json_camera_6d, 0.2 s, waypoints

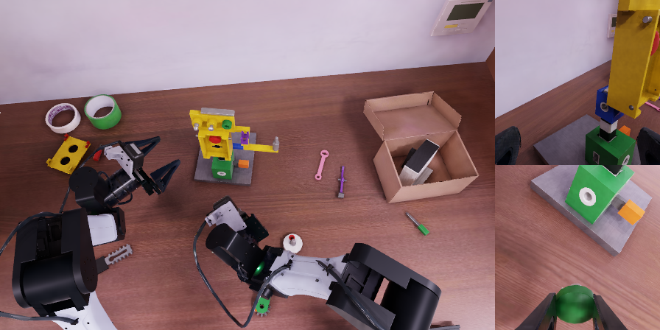R -26 120 895, -18 -44 88, 82 -56 -11, 25. L -187 -29 865, 76 -60 26, 65 66 -37, 76. Camera 919, -2 -47 -88
{"right": {"position": [-0.026, 0.120, 0.895], "rotation": [-0.539, -0.701, -0.467, 0.822, -0.558, -0.111], "gripper": 0.025}, "left": {"position": [-0.187, -0.029, 0.865], "rotation": [-0.047, -0.452, -0.891, 0.653, 0.661, -0.369], "gripper": 0.076}}

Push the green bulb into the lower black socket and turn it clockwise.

{"right": {"position": [-0.041, 0.094, 0.876], "rotation": [-0.270, -0.704, -0.657, 0.957, -0.269, -0.106], "gripper": 0.000}, "left": {"position": [-0.187, -0.029, 0.865], "rotation": [-0.046, -0.452, -0.891, 0.654, 0.661, -0.369], "gripper": 0.077}}
